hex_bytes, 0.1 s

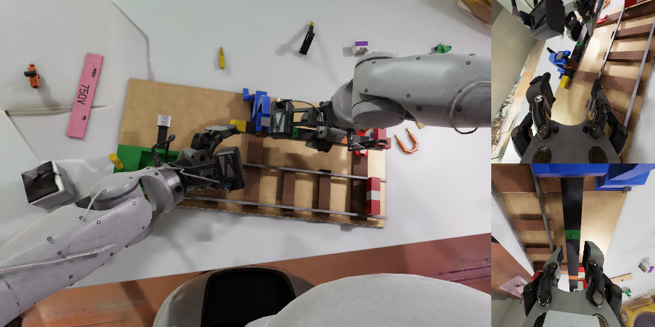R 244 779 255, -15 99 1, 8 0 100, 37. L 81 742 212, 77 35 54, 31 54 -78, 71. Camera 868, 13 96 24, 99 -14 0

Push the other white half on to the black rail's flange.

7FF7FA7B5800800800AFD800800800800800800693
